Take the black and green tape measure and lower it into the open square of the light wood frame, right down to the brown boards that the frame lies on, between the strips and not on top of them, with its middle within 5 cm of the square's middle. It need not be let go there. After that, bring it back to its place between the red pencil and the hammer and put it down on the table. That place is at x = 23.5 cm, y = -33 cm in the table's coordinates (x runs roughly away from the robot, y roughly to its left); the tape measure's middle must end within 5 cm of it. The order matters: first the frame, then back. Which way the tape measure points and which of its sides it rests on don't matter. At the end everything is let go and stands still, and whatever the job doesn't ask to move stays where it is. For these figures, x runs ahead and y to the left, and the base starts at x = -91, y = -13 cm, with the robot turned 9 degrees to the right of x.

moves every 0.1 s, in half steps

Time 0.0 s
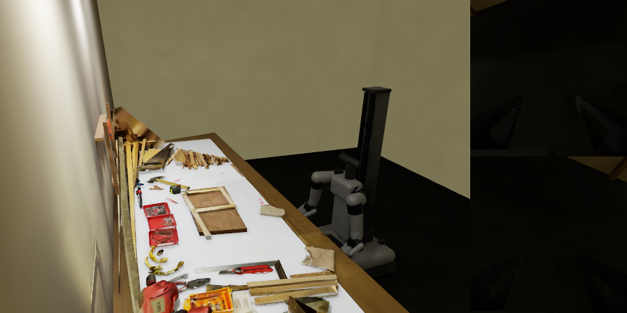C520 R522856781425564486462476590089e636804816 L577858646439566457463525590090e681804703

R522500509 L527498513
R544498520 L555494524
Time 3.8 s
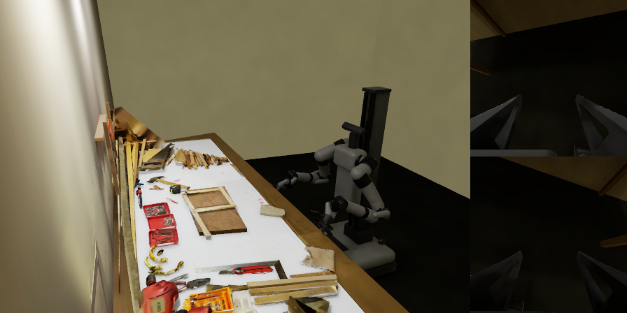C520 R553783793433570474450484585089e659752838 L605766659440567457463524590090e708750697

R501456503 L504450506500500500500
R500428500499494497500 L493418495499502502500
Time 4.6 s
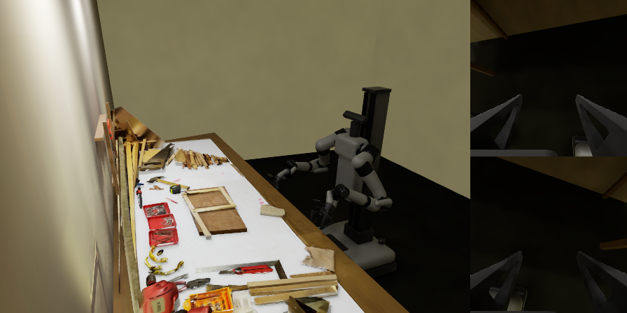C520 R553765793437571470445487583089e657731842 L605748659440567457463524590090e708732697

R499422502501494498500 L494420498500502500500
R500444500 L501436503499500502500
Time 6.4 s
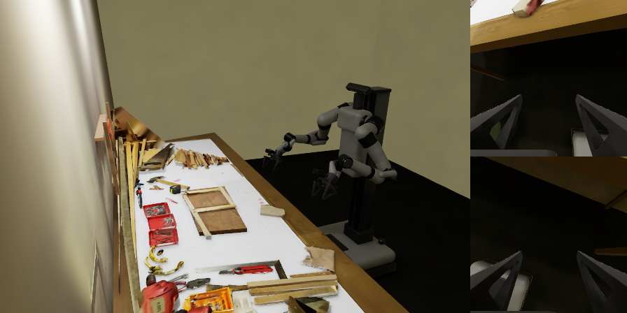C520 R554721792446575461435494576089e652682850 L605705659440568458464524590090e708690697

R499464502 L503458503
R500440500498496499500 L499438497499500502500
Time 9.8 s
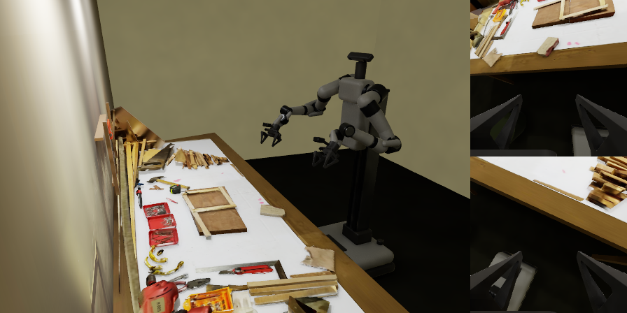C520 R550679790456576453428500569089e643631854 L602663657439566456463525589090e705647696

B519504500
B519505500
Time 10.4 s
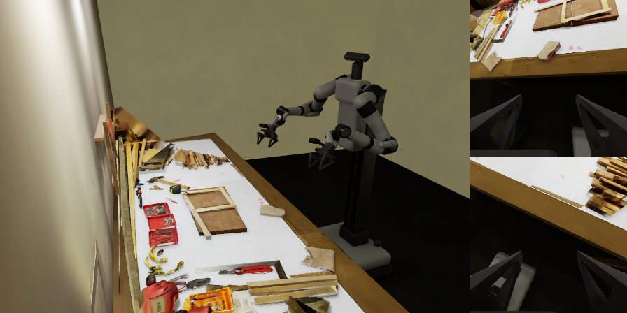C520 R544679786456576453428500569089e637631850 L596663653439566456463525589090e699647692

B519504500
B519504500
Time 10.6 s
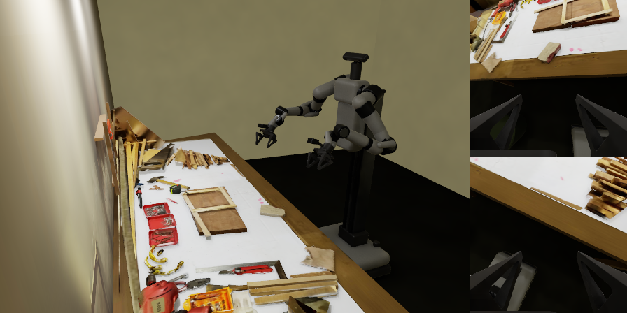C520 R541679784456576453428500569089e635631848 L593663652439566456463525589090e697647691

B519505500
B519505500
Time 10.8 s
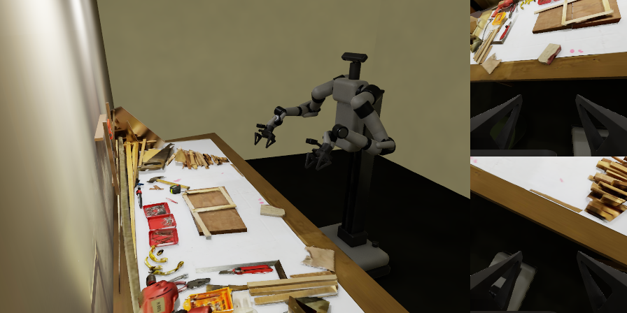C520 R539679783456576453428500569089e633631847 L591663651439566456463525589090e695647689

B519505500
B519504500
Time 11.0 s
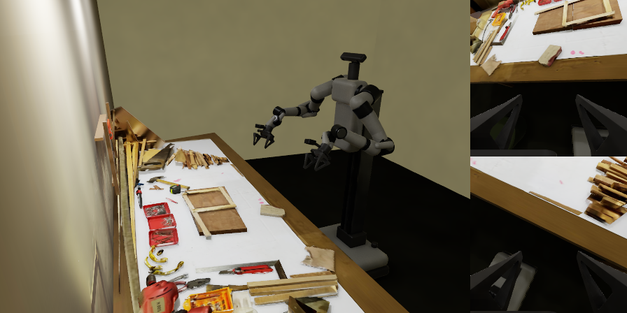C520 R537679782456576453428500569089e631631845 L589663649439566456463525589090e693647688

B519504500
B519504500
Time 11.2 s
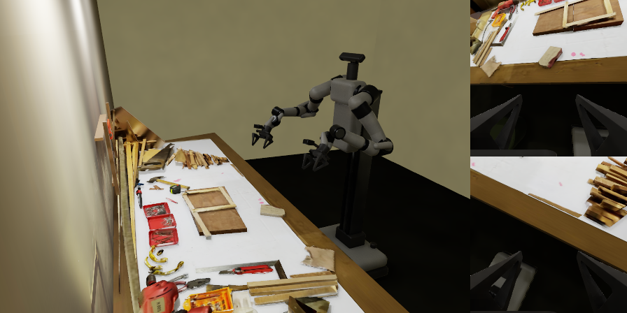C520 R535679780456576453428500569089e628631844 L587663648439566456463525589090e691647686

B519504500
B519505500
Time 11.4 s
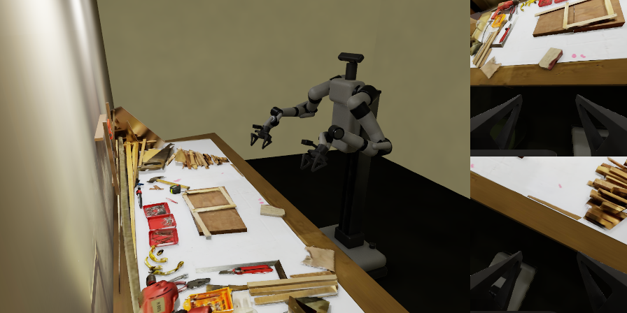C520 R533679779456576453428500569089e626631843 L585663647439566456463525589090e688647685

B519505500
B519505500
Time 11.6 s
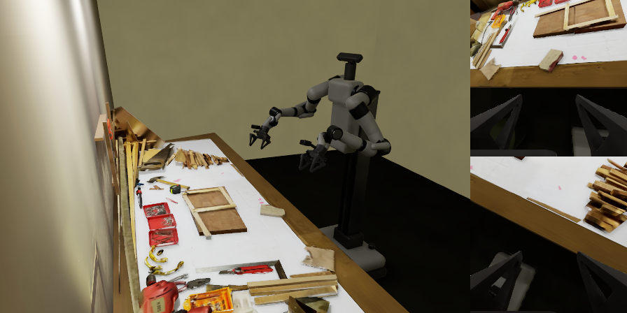C520 R531679778456576453428500569089e624631841 L583663645439566456463525589090e686647684

B519504500
B519504500
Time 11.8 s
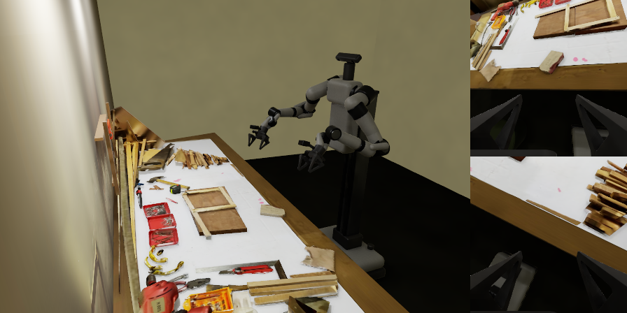C520 R529679776456576453428500569089e622631840 L581663644439566456463525589090e684647682

B519504500
B519504500
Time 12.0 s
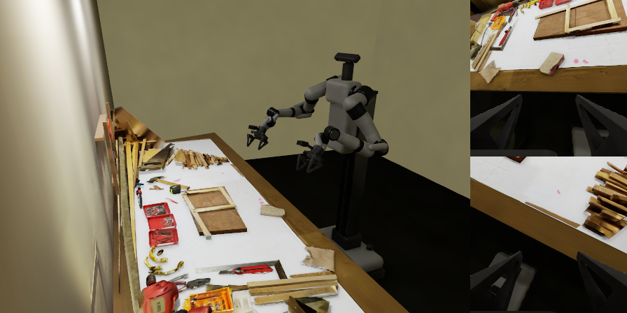C520 R527679775456576453428500569089e620631839 L579663642439566456463525589090e682647681

B519505500
B519505500
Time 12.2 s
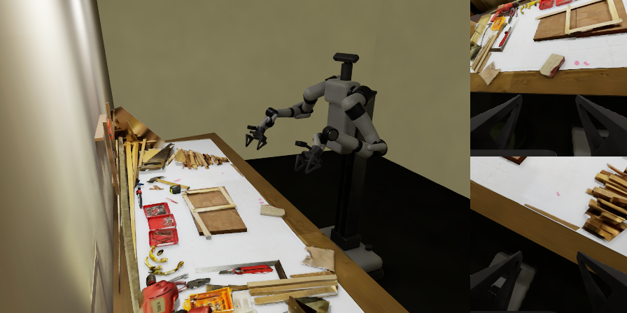C520 R525679774456576453428500569089e618631837 L577663641439566456463525589090e680647680

B519505500
B519504500
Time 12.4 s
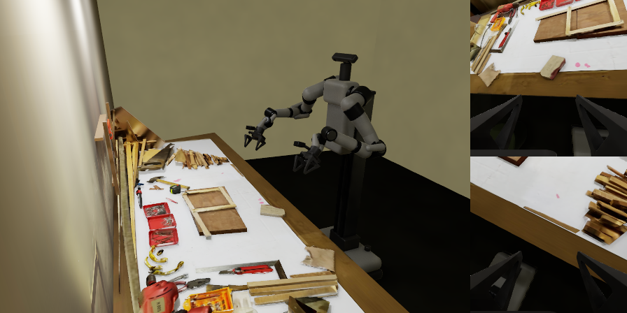C520 R523679773456576453428500569089e617631836 L575663640439566456463525589090e679647679

B519504500
B519504500
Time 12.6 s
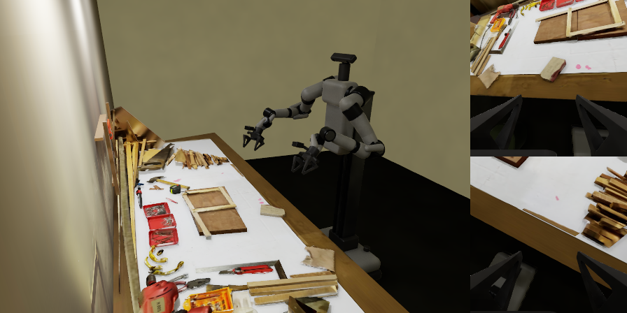C520 R521679771456576453428500569089e614631835 L573663638439566456463525589090e676647677

B519504500
B519505500
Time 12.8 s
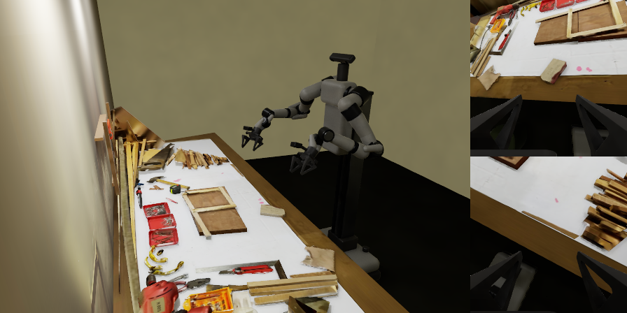C520 R519679770456576453428500569089e612631833 L571663637439566456463525589090e674647676

B519505500
B519505500
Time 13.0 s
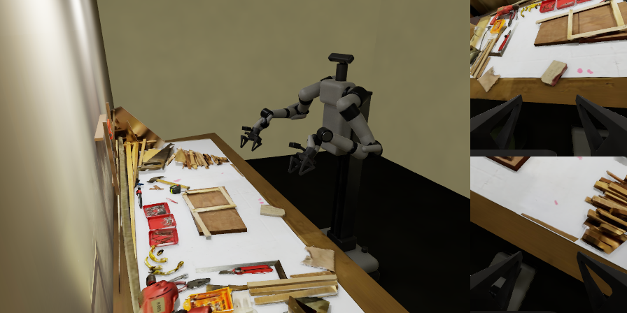C520 R517679768456576453428500569089e610631832 L569663636439566456463525589090e672647674

B519504500
B519504500
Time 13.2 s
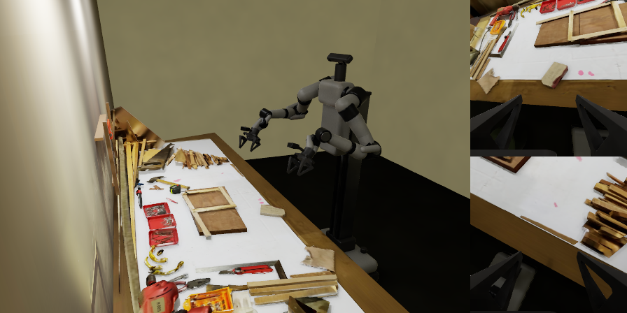C520 R515679767456576453428500569089e608631831 L567663634439566456463525589090e670647673

B519504500
B519504500
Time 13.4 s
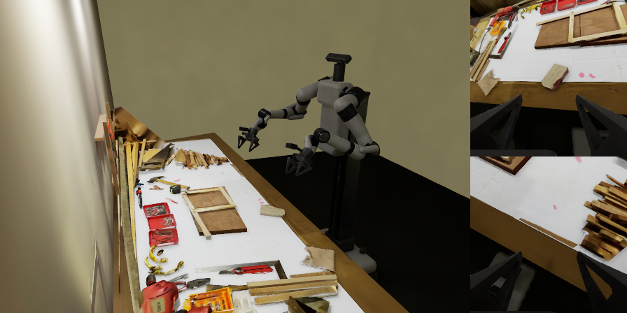C520 R512679766456576453428500569089e606631829 L564663633439566456463525589090e668647672

B519504500
B519504500
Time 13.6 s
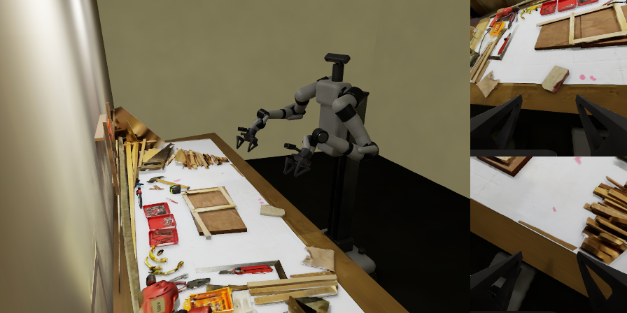C520 R510679764456576453428500569089e604631828 L562663632439566456463525589090e666647670

B519505500
B519505500
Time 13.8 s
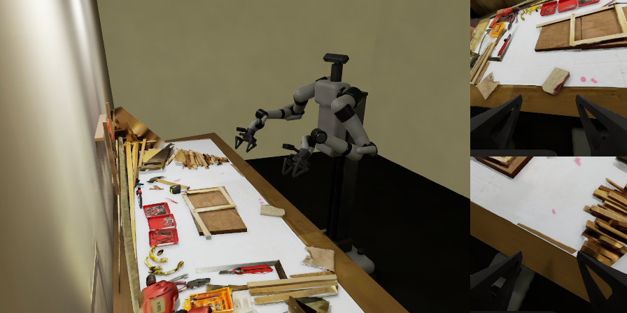C520 R508679763456576453428500569089e602631827 L560663630439566456463525589090e664647669

B519505500
B519504500
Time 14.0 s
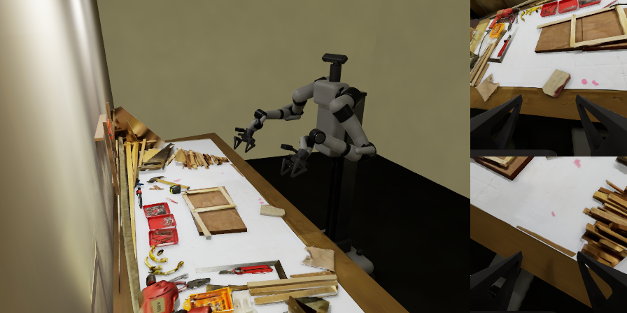C520 R506679761456576453428500569089e599631825 L558663629439566456463525589090e662647668

B519504500
B519504500
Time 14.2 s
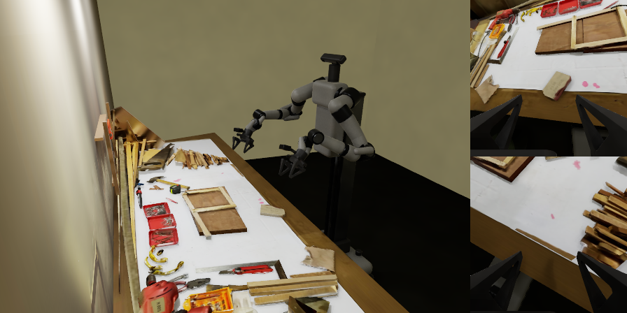C520 R504679760456576453428500569089e597631824 L556663628439566456463525589090e660647666

B519505500
B519505500
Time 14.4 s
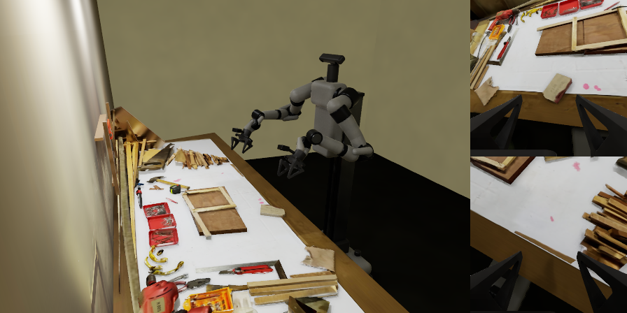C520 R502679759456576453428500569089e595631823 L554663626439566456463525589090e657647665

B519505500
B519504500
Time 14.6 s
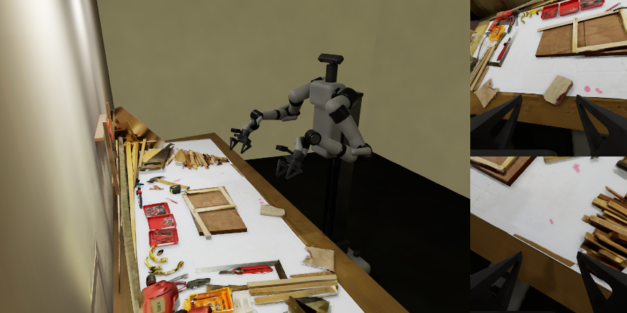C520 R500679757456576453428500569089e593631821 L552663625439566456463525589090e655647663

B519504500
B519504500
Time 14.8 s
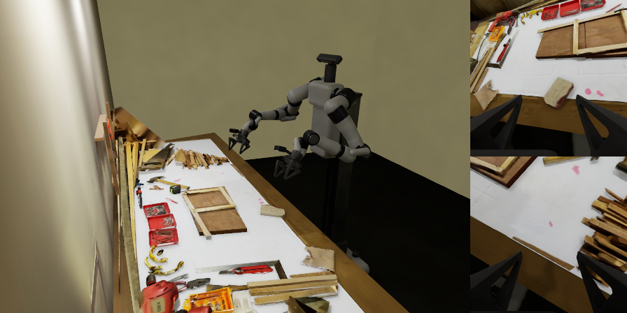C520 R498679756456576453428500569089e591631820 L550663624439566456463525589090e653647662

B518504500
B519505500
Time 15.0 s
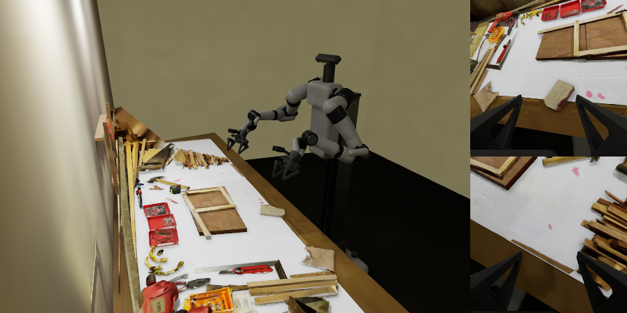C520 R496679755456576453428500569089e589631819 L548663622439566456463525589090e651647661

B519505500
B519505500
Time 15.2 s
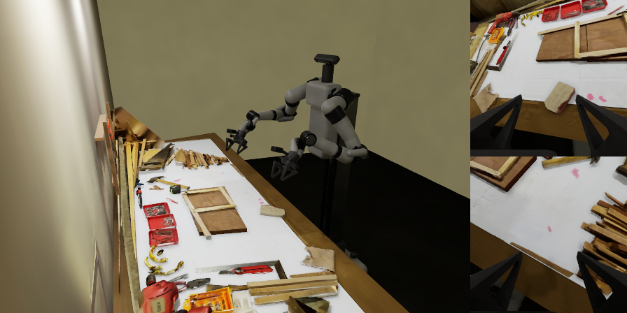C520 R494679753456576453428500569089e587631817 L546663621439566456463525589090e649647659

B519504500
B519504500
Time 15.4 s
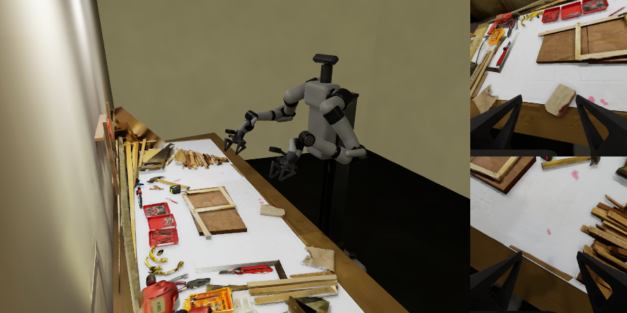C520 R492679752456576453428500569089e585631816 L544663620439566456463525589090e647647658

B519504500
B519504500
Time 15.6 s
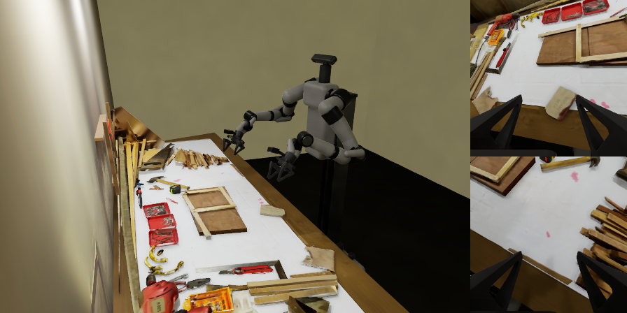C520 R490679751456576453428500569089e583631815 L542663618439566456463525589090e645647657

B519505500
B519505500
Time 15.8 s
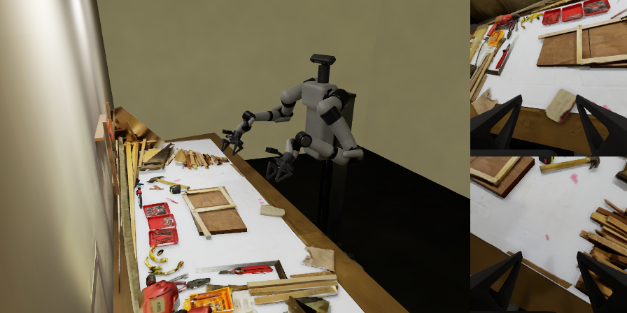C520 R488679749456576453428500569089e581631813 L540663617439566456463525589090e643647655

B519505500
B519504500
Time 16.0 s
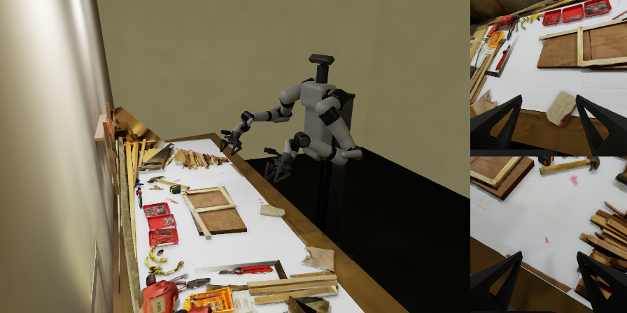C520 R486679748456576453428500569089e579631812 L538663615439566456463525589090e641647654

B519504500
B519504500
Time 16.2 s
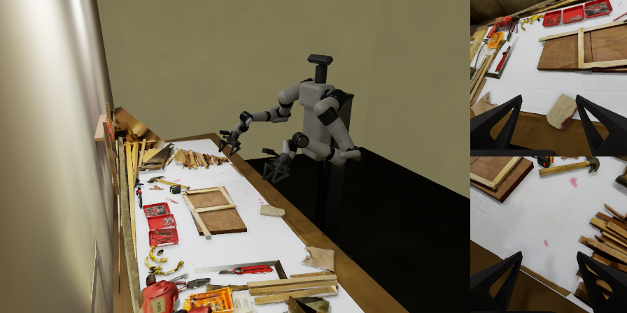C520 R484679747456576453428500569089e577631811 L536663614439566456463525589090e639647653

B519504500
B519505500
